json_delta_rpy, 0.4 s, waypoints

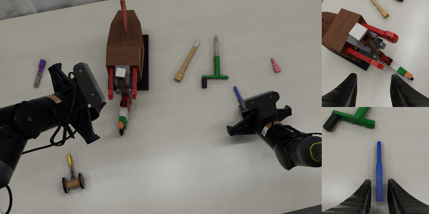R 349 -246 22, 69 14 -71, 20 -98 0, 18. L 360 119 210, 45 -45 -77, -89 -34 -31, 37. Camera 76 18 904, 33 -4 -94, -13 -99 0

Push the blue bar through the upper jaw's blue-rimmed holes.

{"right": {"position": {"x": 6.2, "y": 1.4, "z": -6.3}, "rotation": {"roll": 0.0, "pitch": -0.2, "yaw": -0.6}, "grip": 0.17}, "left": {"position": {"x": -0.1, "y": -0.2, "z": 0.0}, "grip": 0.38}}
